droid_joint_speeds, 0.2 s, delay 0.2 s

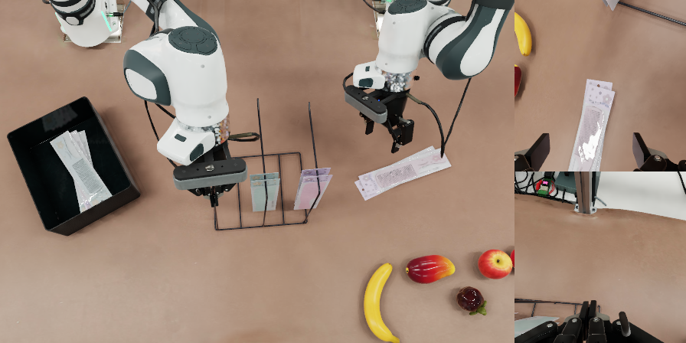R joints 29 31 13 -82 -31 130 45, 648 -69 282, 44 0 -90, 17 -98 9, 6. L joints -12 -1 -9 -151 61 165 -21, 459 340 142, 43 6 -90, -76 -52 -40, 89. Camera 864 28 1052, -34 -1 -94, 0 100 -1

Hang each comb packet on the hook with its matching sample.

[0.00, 0.00, 0.00, 0.00, 0.00, 0.00, 0.00, 1.00, 0.09, 0.24, 0.03, 0.20, -1.20, -0.25, 1.55, 0.00]
